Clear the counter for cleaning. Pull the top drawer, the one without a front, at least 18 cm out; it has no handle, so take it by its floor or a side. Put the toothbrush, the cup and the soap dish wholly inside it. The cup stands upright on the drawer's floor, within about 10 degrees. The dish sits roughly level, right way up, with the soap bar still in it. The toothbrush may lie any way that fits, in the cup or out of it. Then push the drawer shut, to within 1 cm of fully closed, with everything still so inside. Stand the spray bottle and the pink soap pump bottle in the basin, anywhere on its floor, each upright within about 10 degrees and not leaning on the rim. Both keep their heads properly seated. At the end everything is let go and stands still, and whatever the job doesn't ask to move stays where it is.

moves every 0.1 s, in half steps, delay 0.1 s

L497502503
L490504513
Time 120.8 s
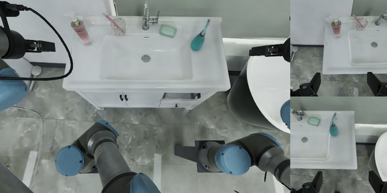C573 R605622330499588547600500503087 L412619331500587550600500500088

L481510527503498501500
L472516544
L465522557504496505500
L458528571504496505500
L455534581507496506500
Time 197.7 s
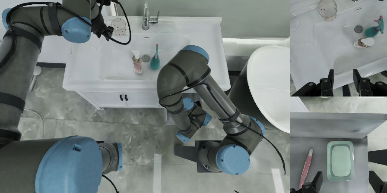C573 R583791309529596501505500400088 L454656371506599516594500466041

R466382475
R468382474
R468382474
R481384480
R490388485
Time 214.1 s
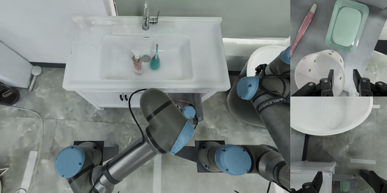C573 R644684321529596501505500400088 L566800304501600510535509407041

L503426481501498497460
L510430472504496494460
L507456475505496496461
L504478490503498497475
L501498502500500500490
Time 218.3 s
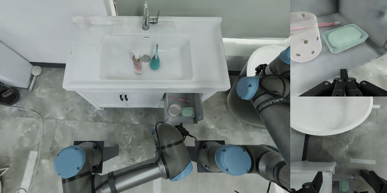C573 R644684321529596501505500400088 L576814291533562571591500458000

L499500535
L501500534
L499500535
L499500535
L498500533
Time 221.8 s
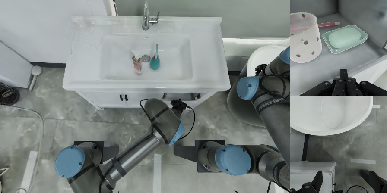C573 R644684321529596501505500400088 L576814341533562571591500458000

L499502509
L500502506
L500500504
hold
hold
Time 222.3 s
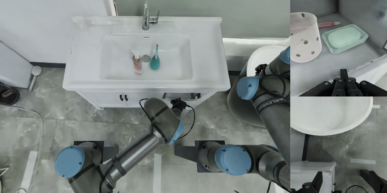C573 R644684321529596501505500400088 L576814343533562571591500458000

L499484487
L498470473
L496452458499500498514
L497448456501500497510
L491444452501500497529
L488442449502500499518
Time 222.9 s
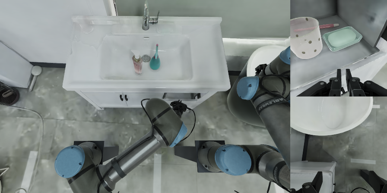C573 R644684321529596501505500400088 L575807335533562571591500458012

L483440448500500500538
L485438448500500500526
L485440448500500500538
L485440448502500499530
L485440448502500499538
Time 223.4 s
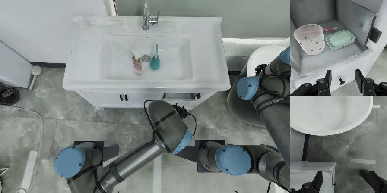C573 R644684321529596501505500400088 L571795323533562571591501458056

L485440448501500497527
L491460467499500498519
L497480486499500498511
L503494501
L503496501
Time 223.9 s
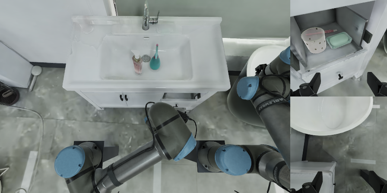C573 R644684321529596501505500400088 L569787315533562571591500458088

L503496501
L503496501
L503496501
hold
hold
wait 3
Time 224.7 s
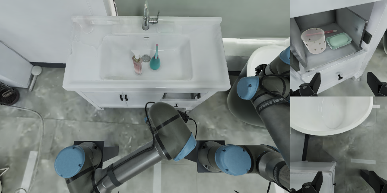C573 R644684321529596501505500400088 L569787316533562571591500458088

hold
hold
hold
hold
hold
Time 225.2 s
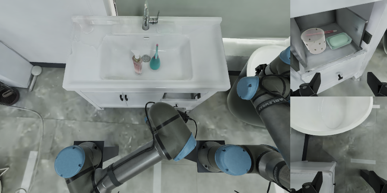C573 R644684321529596501505500400088 L569787316533562571591500458088

hold
hold
hold
hold
hold
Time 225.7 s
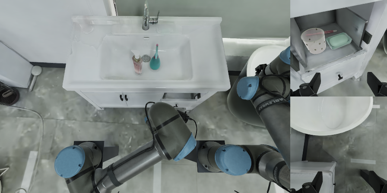C573 R644684321529596501505500400088 L569787316533562571591500458088

done
